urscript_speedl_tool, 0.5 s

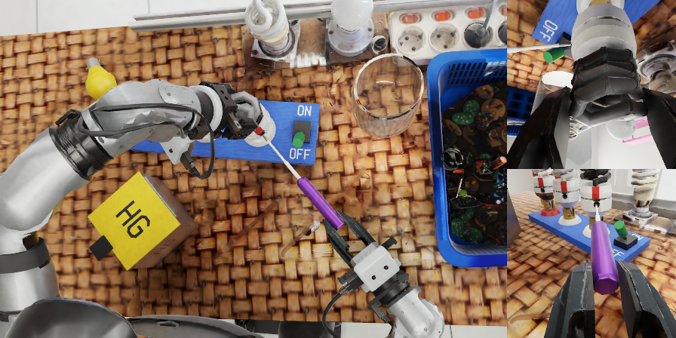R -24 769 42, -62 9 78, 78 1 62, 18. L -148 709 196, 36 90 23, -54 0 84, 52. Camera 853, -18 97 15, 98 18 0

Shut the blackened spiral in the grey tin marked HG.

speedl(in_tool([0.000, -0.001, 0.007, 0.00, 0.00, 0.00]), a=5) # right
rq_move(244) # right
speedl(in_tool([0.000, 0.000, 0.000, 0.00, 0.00, 0.00]), a=5) # left
rq_move(127) # left
